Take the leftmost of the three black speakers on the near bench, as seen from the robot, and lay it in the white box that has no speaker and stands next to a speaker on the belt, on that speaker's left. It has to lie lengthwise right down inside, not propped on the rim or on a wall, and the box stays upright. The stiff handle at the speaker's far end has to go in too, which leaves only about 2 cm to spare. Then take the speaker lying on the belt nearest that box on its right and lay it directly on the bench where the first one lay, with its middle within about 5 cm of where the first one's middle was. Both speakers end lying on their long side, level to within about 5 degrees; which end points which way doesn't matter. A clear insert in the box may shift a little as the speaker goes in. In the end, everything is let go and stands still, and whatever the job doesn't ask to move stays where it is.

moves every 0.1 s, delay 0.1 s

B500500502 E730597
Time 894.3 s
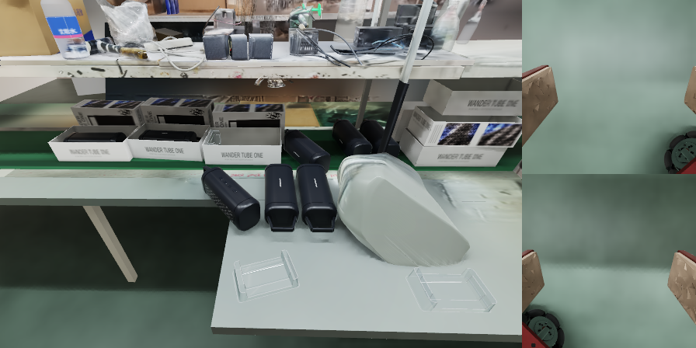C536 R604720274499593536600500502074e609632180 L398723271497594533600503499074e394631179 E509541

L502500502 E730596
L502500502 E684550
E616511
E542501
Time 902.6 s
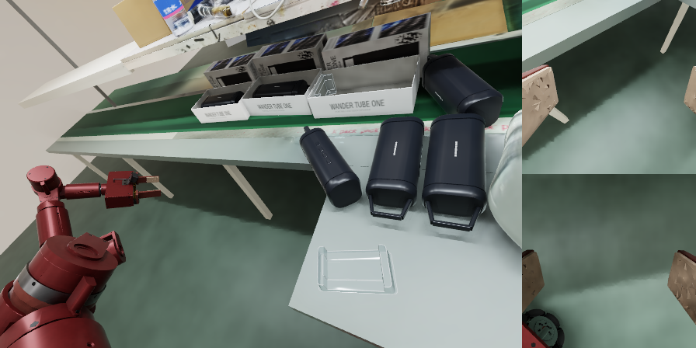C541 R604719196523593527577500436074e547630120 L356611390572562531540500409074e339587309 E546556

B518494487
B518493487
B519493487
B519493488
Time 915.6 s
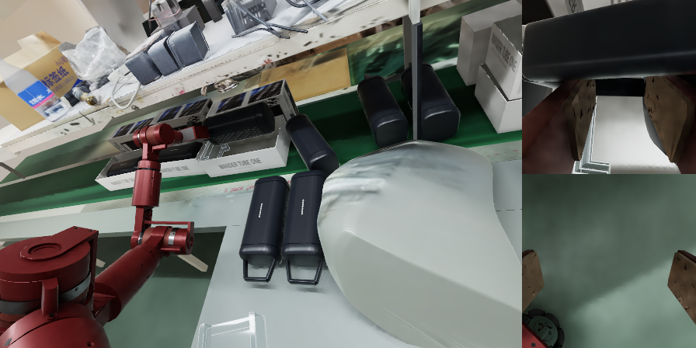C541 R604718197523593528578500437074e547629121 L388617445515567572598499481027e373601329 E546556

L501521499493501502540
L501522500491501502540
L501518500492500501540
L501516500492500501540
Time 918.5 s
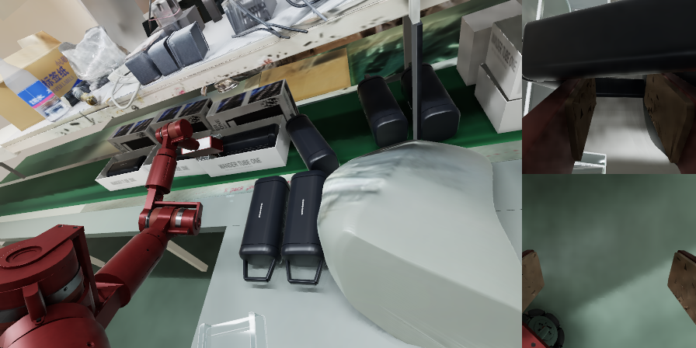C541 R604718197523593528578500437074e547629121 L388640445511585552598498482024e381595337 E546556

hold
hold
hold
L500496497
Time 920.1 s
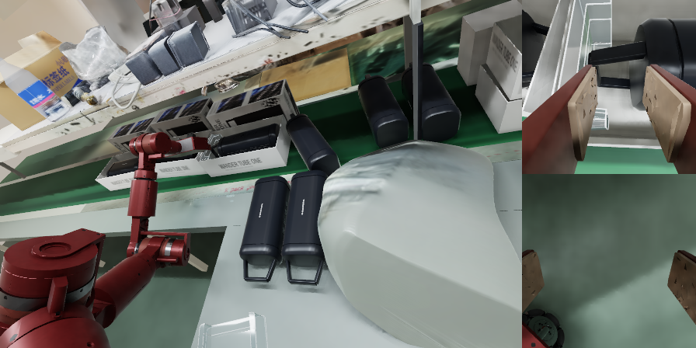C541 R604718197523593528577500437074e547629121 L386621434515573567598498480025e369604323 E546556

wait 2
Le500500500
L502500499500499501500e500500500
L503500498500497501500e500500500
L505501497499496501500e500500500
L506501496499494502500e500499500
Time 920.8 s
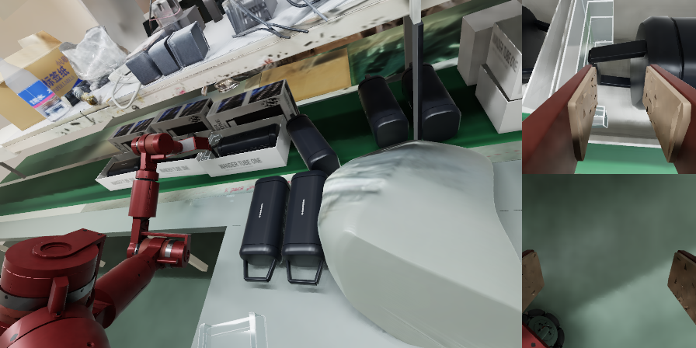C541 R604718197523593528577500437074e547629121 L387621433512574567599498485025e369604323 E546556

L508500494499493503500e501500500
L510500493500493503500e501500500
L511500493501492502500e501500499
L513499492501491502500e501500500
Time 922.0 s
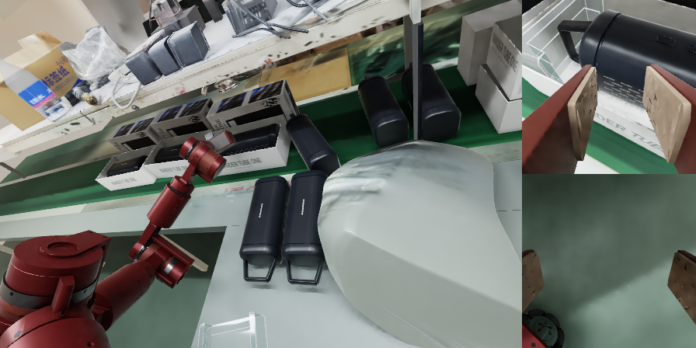C541 R604718197523593528577500437074e547629121 L410618420483561577596494526025e372604323 E546556

L526497482509495495500e503502499
L526497482509496493500e503502499
L524498482508497493500e502502499
L522499482507497493500e503502499
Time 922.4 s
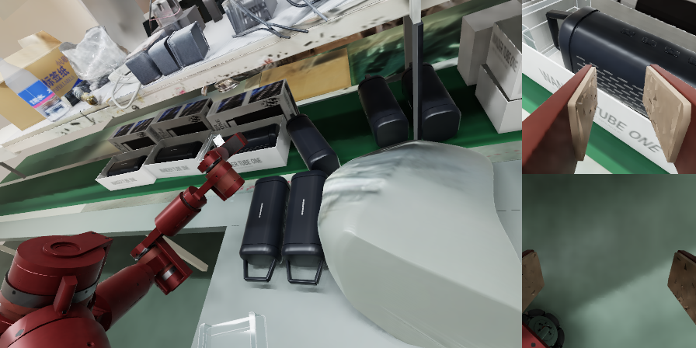C541 R604718197523593528577500437074e547629121 L421617412483552584593480531025e373605322 E546556

L521499482507498492500e503502499
L519499484506499493500e501501499
L515499487505499494500e502501499
L512500489504499495500e502502499
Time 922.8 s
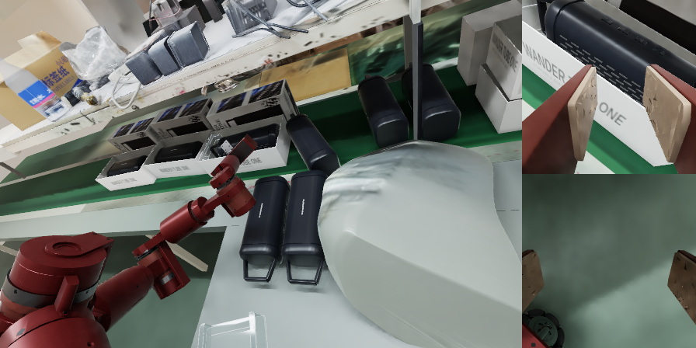C541 R604718197523593528577500437074e547629121 L429616405486546588589467531025e373606322 E546556

L508500491503500496500e501501499
L505500495e500500500
Le501500501
hold
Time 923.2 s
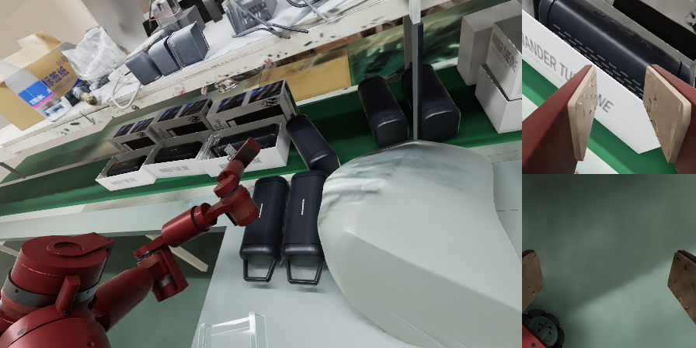C541 R604718197523593528577500437074e547629121 L431617402488544589588463530025e374606322 E546556

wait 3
B502504496
B504509492
B505513489
B506517486
B506518485
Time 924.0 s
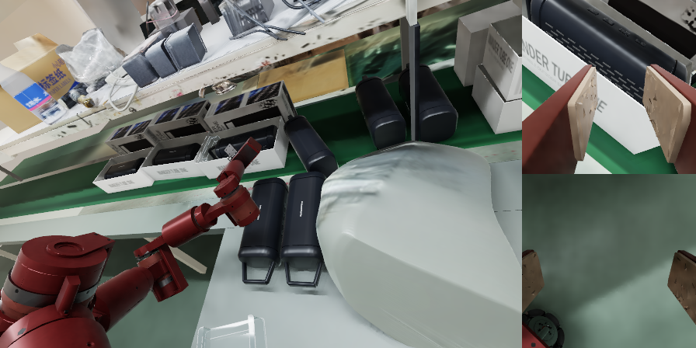C541 R604718197523593527577500436074e546629122 L432617403489544589588463530025e374606323 E546556

B506518485
B506518485
B506518485
B506518485
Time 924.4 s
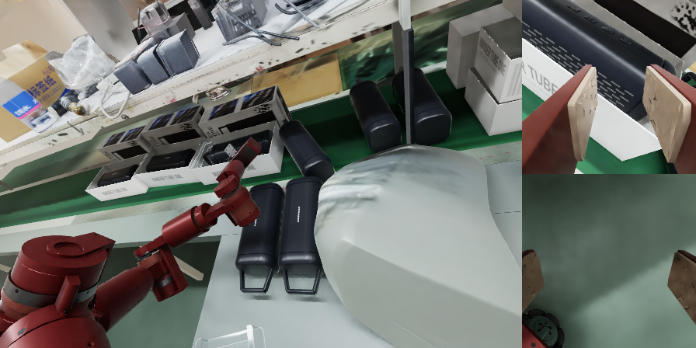C541 R605716198523593527577500437074e548628122 L433616404488544589588463530025e375605323 E546556

B506519485
B506519485
B506519485
B506519485
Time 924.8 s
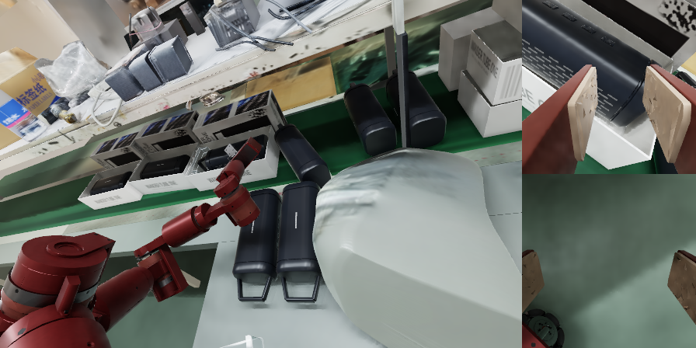C541 R601717199523593527577500436074e543628124 L430617407489544589588463529025e372606326 E546556

B506518485
B506518484
B506518485
B506518484
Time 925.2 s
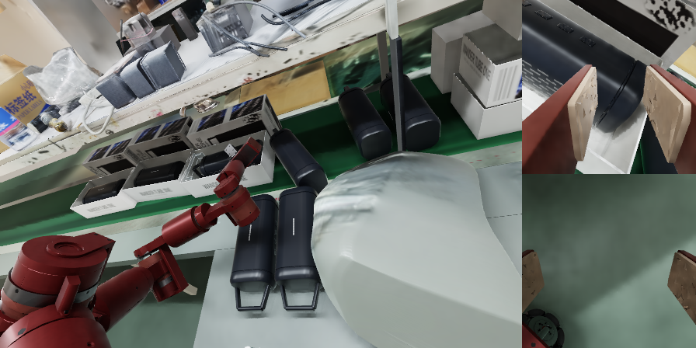C541 R606717198523593527577500436074e548628123 L435616405489544589588463530025e376605325 E546556

B506519485
B506519484
B506519484
B506518484
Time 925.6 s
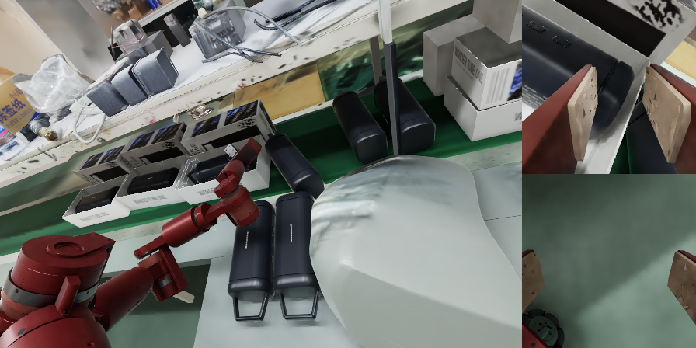C541 R603716198523593527577500436074e545628122 L432616405489544589588463529025e374605324 E546556

B506518484
B506518485
B506518485
B506519485
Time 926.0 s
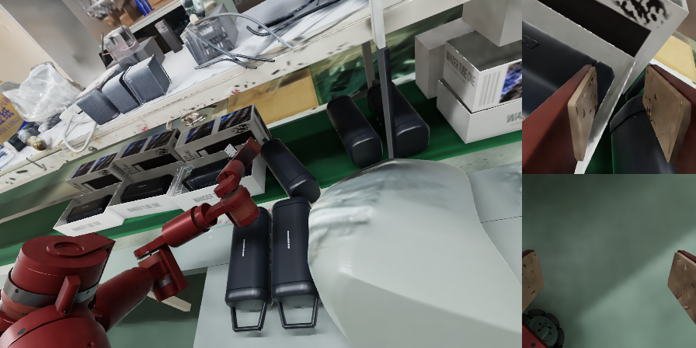C542 R606719198523593528577500437074e548630122 L433618403488544589588463530025e375607322 E546556

B506519485
B506519484
B506519485
B506518485
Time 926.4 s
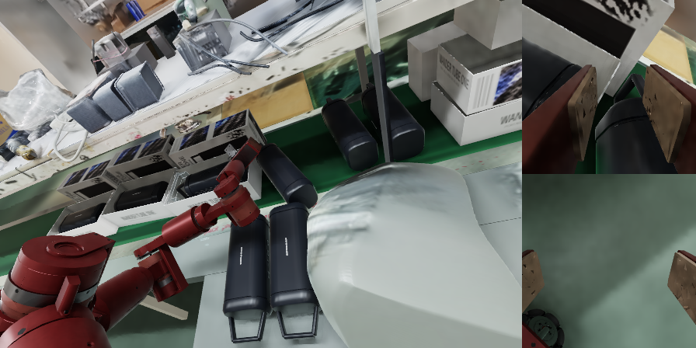C541 R604714203523593528577500437074e547625127 L431613408488544589588463530025e374602327 E546556

B506518485
B506518485
B506518484
B506519484
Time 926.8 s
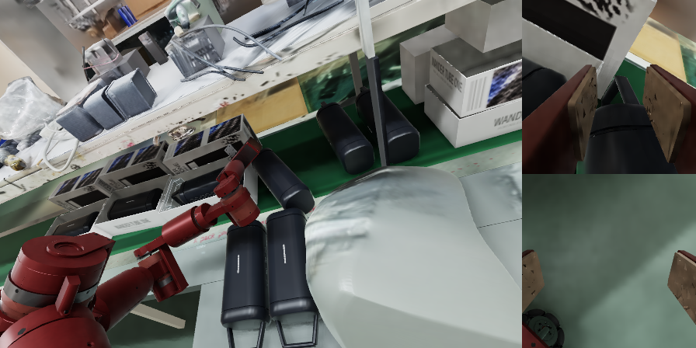C542 R605717199523593527577500436074e548628123 L434616405488544589588463530025e376605324 E546556

B506519485
B504514489
B502509493
B501505497
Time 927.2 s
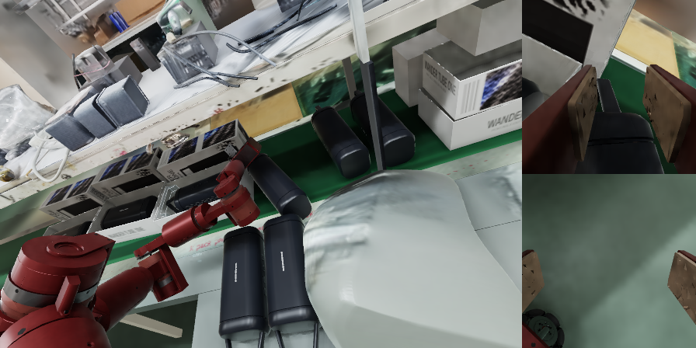C541 R605719198523593528578500437074e548631122 L432619404488544589588463530025e374608322 E546556

hold
hold
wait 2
L500505502496498500500
L500510503492496499500
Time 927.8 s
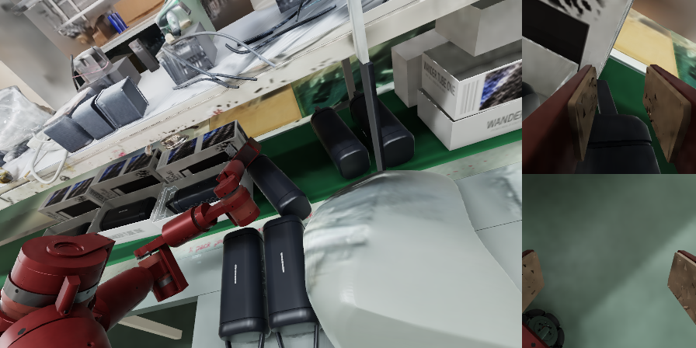C541 R605719198522593528578500437074e548631122 L431619403487546588587464532025e375608322 E546556

L501515506489497498500
L501518509487498498500
L499517512487499498500
L498516514488500498500
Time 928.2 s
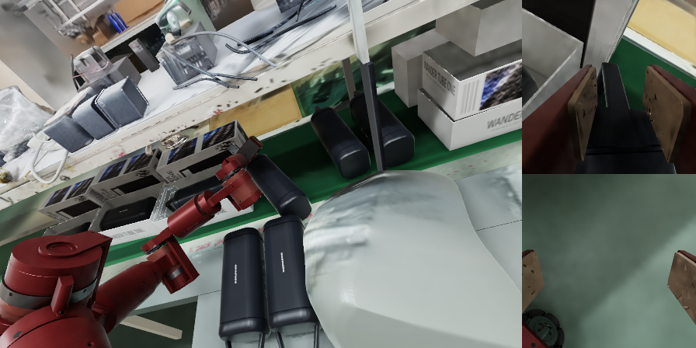C541 R605719198522593528578500437074e548631122 L431627407485562577585469542025e380607325 E546556

L498514514491500498505
L499514512492500498505
L499511510494500499500
L499510508495500499500
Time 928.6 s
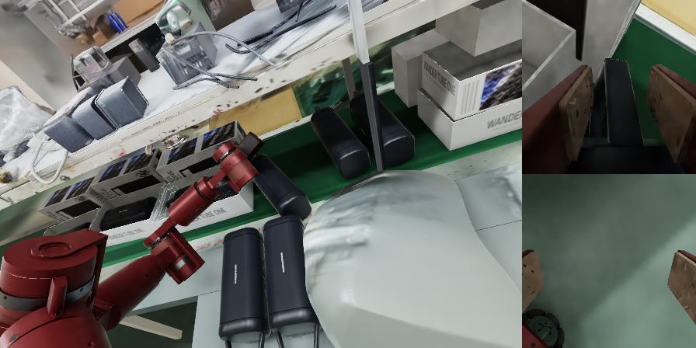C541 R605719198522593528578500437074e548631122 L430633412486571569584472546030e382606328 E546556

L499505505497500499470
L500501502499500499470
L500500500500500500483
L500500500500500501483
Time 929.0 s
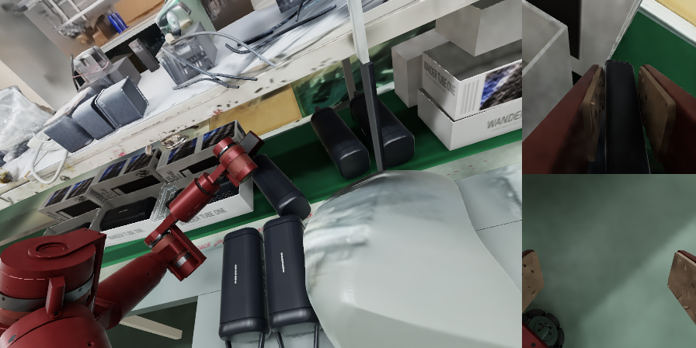C541 R605719198522593528578500437074e548631122 L430634413487573567584472547018e382605329 E546556

L500500500500500501483
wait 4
L509497503501506500490
L518494506501511500490
L522496508500512500490
L524499508500512500490
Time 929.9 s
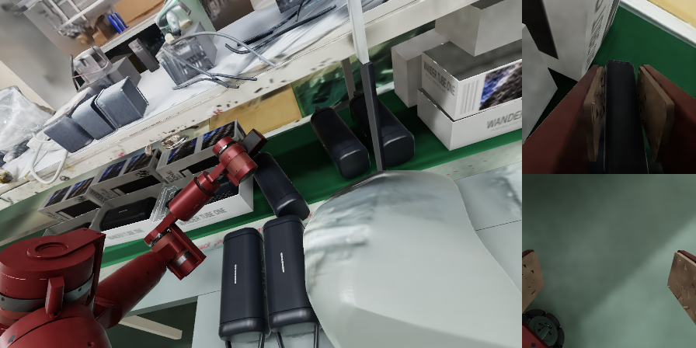C541 R605719198522593528578500437074e548631122 L436633415495573568589472536016e382605330 E546556

L525499507500513500490
L525500506500514500490
L526500504500514500490
L525500502500513501490
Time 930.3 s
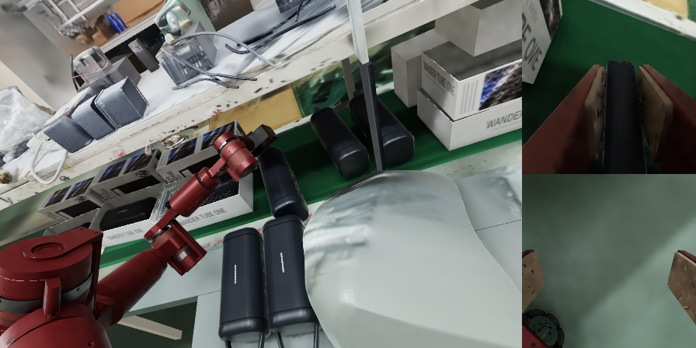C541 R605719198522593528578500437074e548631122 L447633418509573568594472517016e383603332 E546556

L526500501500513500490
L527501501500513500490
L521503500500511500490
L517505499500509500490
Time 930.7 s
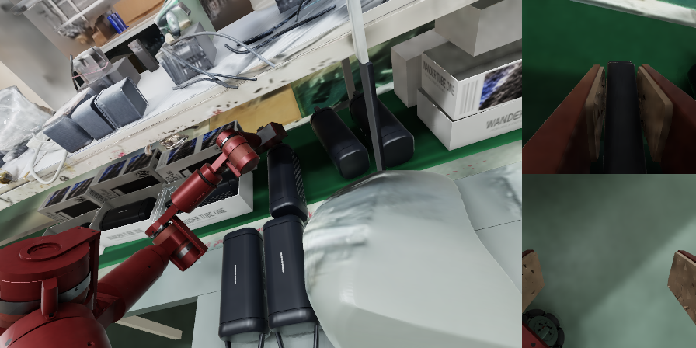C541 R605719198522593528578500437074e548631122 L457633419521572565596472499016e385602333 E546556

L509503499500504500490
L502501499
hold
hold
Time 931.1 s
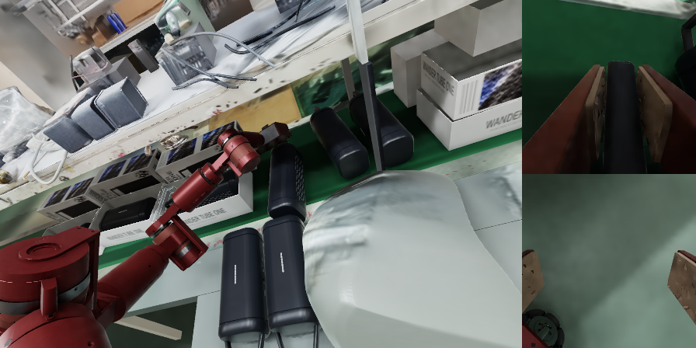C541 R605719198522593528578500437074e548631122 L459633419524572565596472496016e386602334 E546556

L501499500500499504490
L502498500501498508490
L502498500501498510490
L502499500500498511490
L503499499500498511490
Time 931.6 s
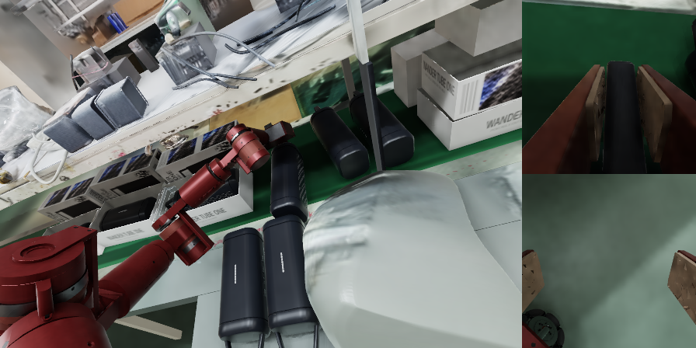C541 R605719198522593528578500437074e548631122 L460633419511575566599486499016e392600336 E546556

L503499500500499511490
L502501500499499509490
L502502500499499507490
L501501500499499504490
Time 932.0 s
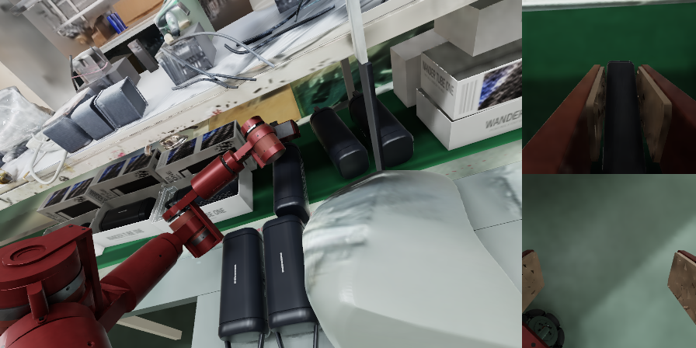C541 R605719198522593528578500437074e548631122 L461634418500576565600500500016e399599339 E546556

hold
hold
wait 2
L500500500500500500518
L500500500500500500518
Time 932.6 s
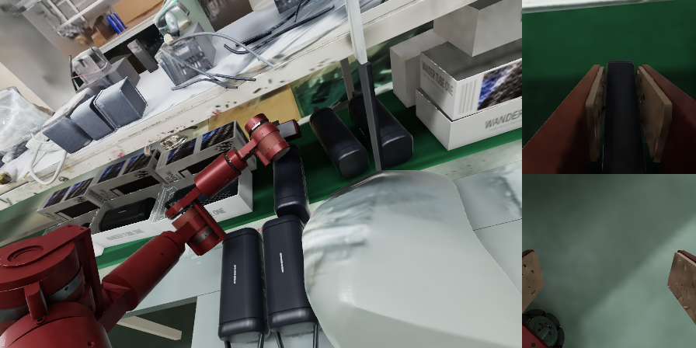C541 R605719198522593528578500437074e548631122 L461634418499576565600502500026e401598339 E546556

L500500500500500499507
hold
hold
hold
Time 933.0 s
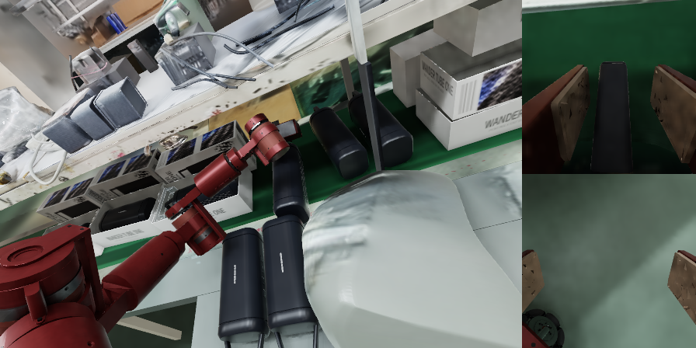C541 R605719198522593528578500437074e548631122 L461633418499576565600502500034e400599339 E546556

L501492493504500500500
L500485487508500500500
L500487489506502497500
L502490493503504493500
L504494498498508484500
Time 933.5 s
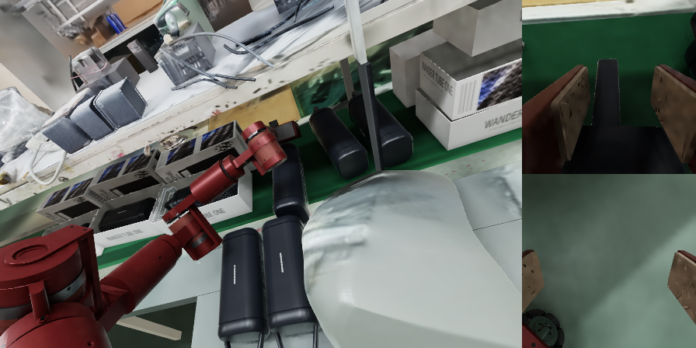C541 R605719198522593528578500437074e548631122 L462628414505570571600496497034e395600337 E546556

L507497501494512477500
L509497506493513476500
L513496509492513478500
L513496511493513481500
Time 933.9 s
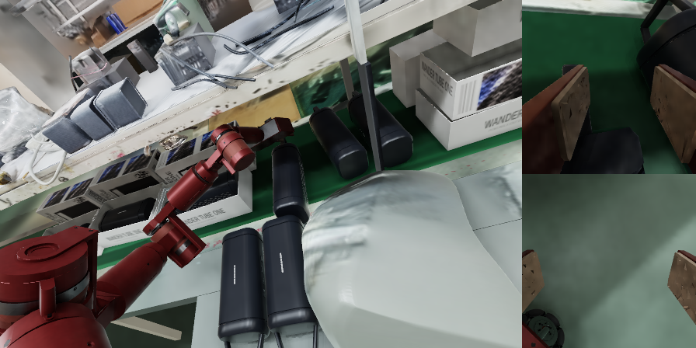C541 R605719198522593528578500437074e548631122 L467626416542569559590462480034e383600334 E546556

L513496512495513485500
L510496511498513489492
L507496510500512492492
L505498507502512495494
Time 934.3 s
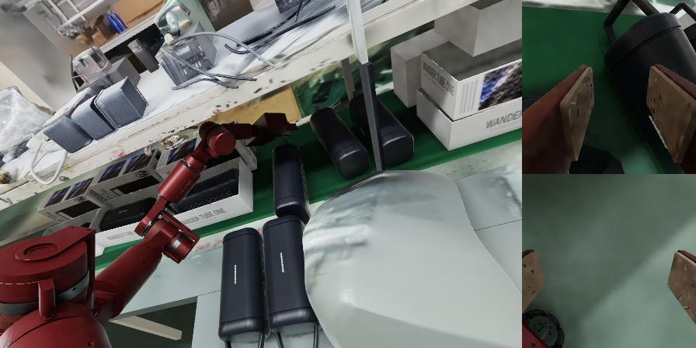C541 R605719198522593528578500437074e548631122 L472626420564562545577447464028e380597335 E546556

L503498506503512497495
L501497506505513498494
L500497504507513499495
L498499502509513501494
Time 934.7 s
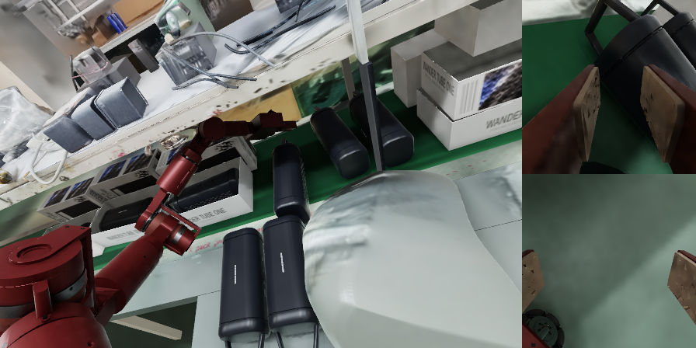C541 R605719198522593528578500437074e548631122 L472624423574557536566450444022e381596337 E546556

L497499502511513503495
L494499501512514504495
L492500500514515505495
L490499498516515505494
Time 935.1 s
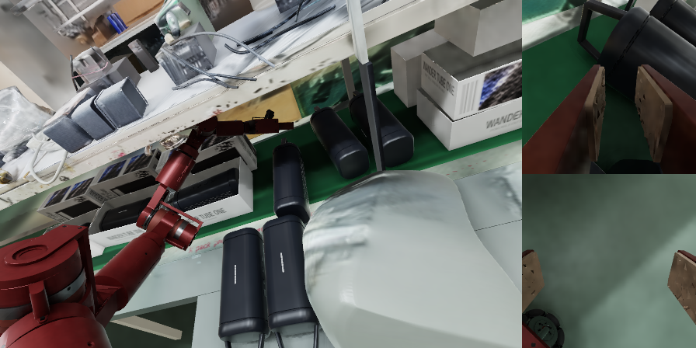C541 R605719198522593528578500437074e548631122 L470625423577556530554467422015e382595338 E546556

L488500497518516506495
L486502496518516508500
L484502495518516509500
L483502494518516509500
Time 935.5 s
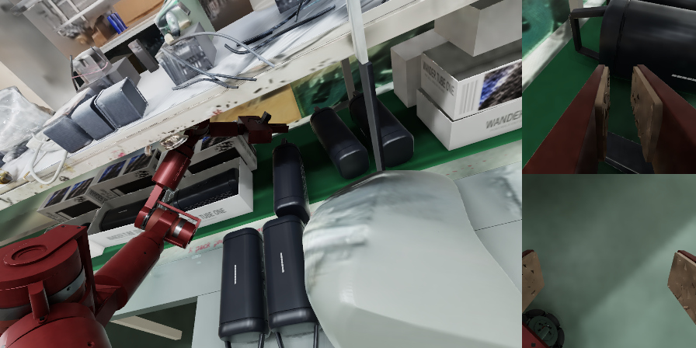C541 R605719198522593528578500437074e548631122 L465624421578556526533498406011e380594338 E546556

L483502493518516509500
L483503492517515509489
L482504492515514510489
L483506491511513510500
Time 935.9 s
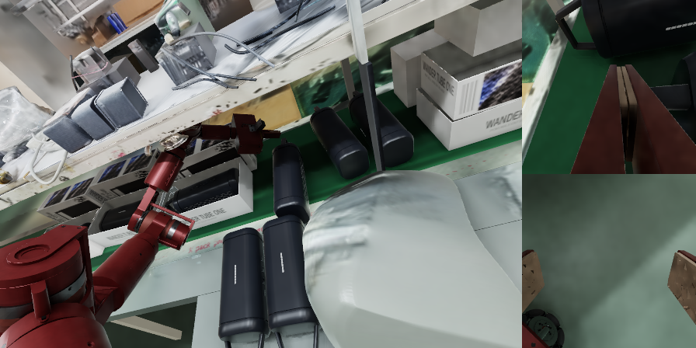C541 R605719198522593528578500437074e548631122 L458626418576561523508526404000e376593337 E546556

L484506491508511508500
L490507494501505505500
L496508496494499503500
L499504498496499502500
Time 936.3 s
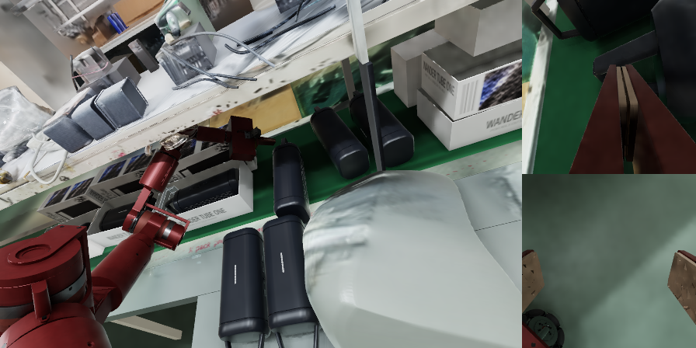C541 R605719198522593528578500437074e548631122 L453629415571568518497528404000e374592337 E546556

hold
hold
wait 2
L501503500496499502500
L503507500492498504500
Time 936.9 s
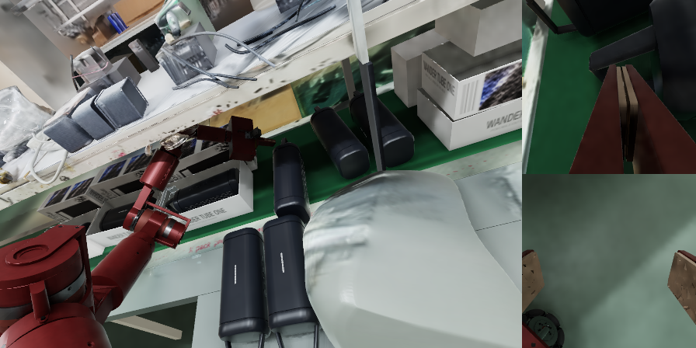C541 R605719198522593528578500437074e548631122 L453630415570570516498525403000e377591338 E546556

L506510500490498506500
L507513500489498508500
L509513501490499509500
L510512501492500509500
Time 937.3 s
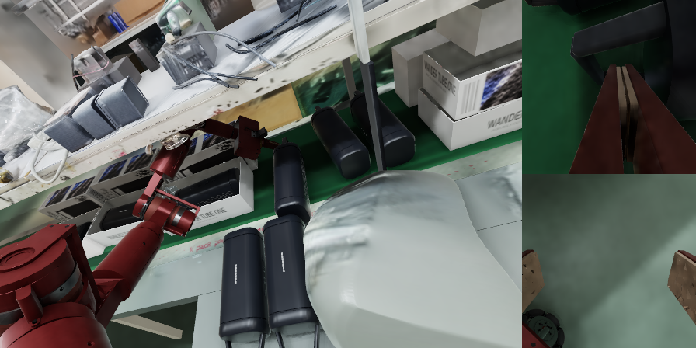C541 R605719198522593528578500437074e548631122 L456636415561579506498509400000e386587343 E546556

L509509500494499507500
L506507500496499505500
L504506500497500503500
L504505500497500502500
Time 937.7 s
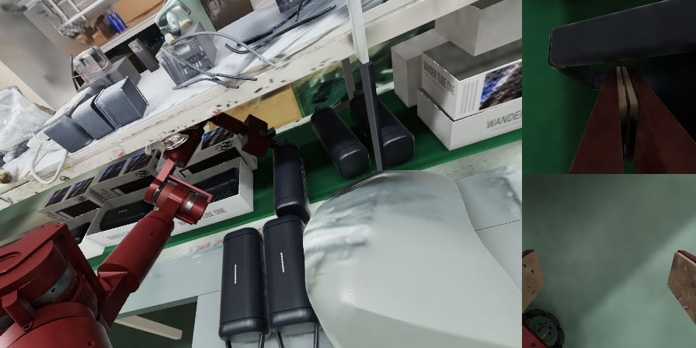C541 R605719198522593528578500437074e548631122 L458640415554584500499501400000e395584347 E546556

L502502500
hold
hold
hold
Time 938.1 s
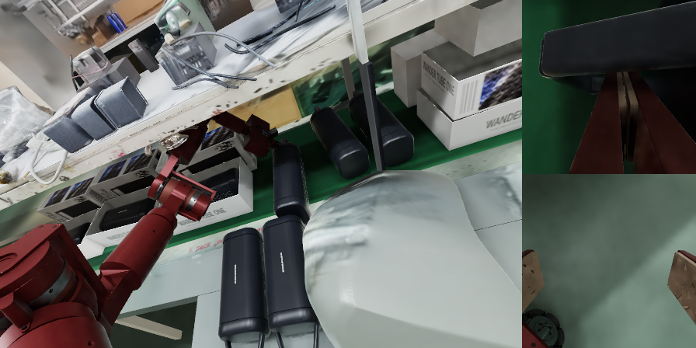C541 R605719198522593528578500437074e548631122 L459640415553585499499499400000e398583348 E546556

L503504499
L505507498501500501500
L504505498501500501540
L501502499500500500540
L500500500500500500540
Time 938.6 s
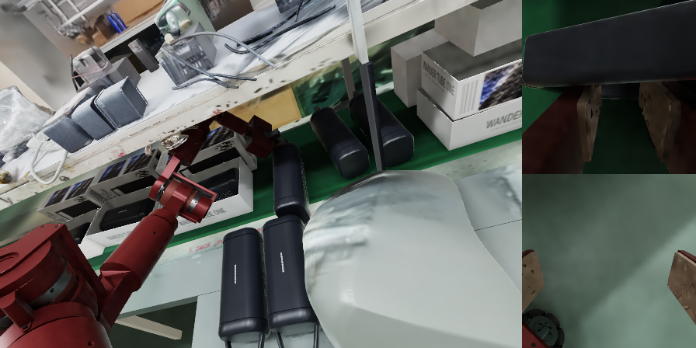C541 R605719198522593528578500437074e548631122 L460642415553585500500501400027e398584348 E546556

L500500500500500500540
L500500500500500500540
L500500500500500500540
L500498500500500500540
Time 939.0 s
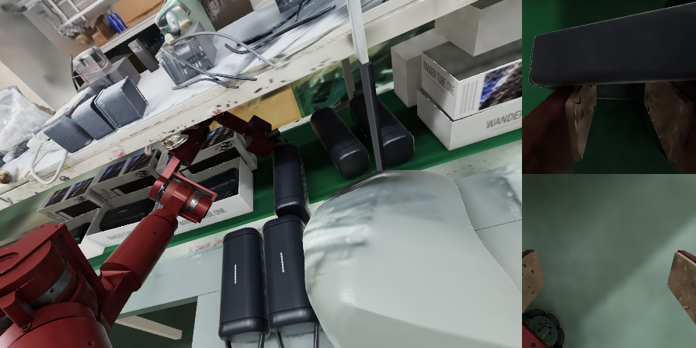C541 R605719198522593528578500437074e548631122 L460642415553585500500500400027e398584348 E546556

L499496500500500500540
L499494501500500499540
L499494502500500499540
L499494504500499499540
L500493506500497497540
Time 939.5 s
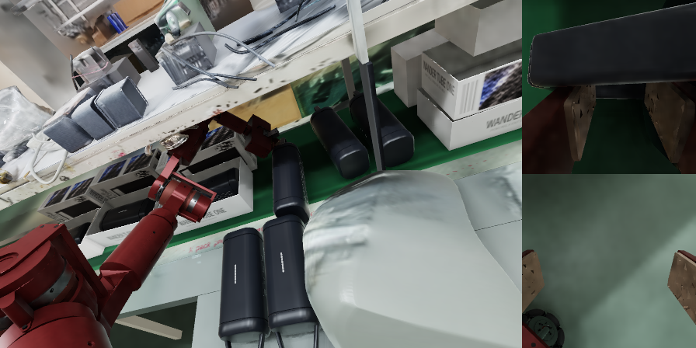C541 R605719198522593528578500437074e548631122 L460640415553585500498501400027e397584348 E546556

L502492507499495496540
L504492509499494495540
L508490511500492494540
L511490510501490493540
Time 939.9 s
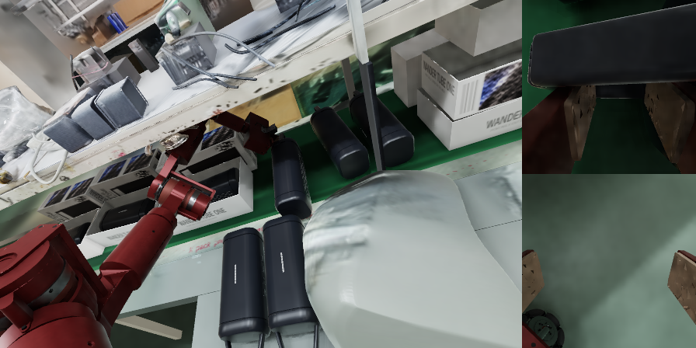C541 R605719198522593528578500437074e548631122 L461637419558581504505502400027e397584348 E546556

L507494505500493496540
L501499501499497499540
L500500500499498500540
L501500500499498500540
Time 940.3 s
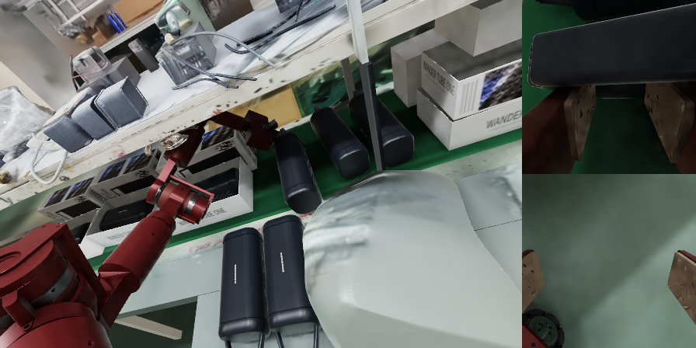C541 R605719198522593528578500437074e548631122 L463636420561579509510503401027e395585347 E546556

L501499500498498499540
L501499500498499499540
L501500500499499500540
L500500500500499500540
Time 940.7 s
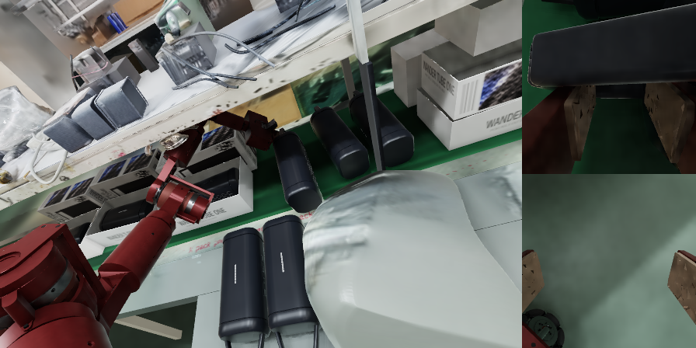C541 R605719198522593528578500437074e548631122 L463635420561579509511502401027e395585347 E546556

L500500500500500500540
L500500500500500500540
L500500500500500500540
L500500500500500500540
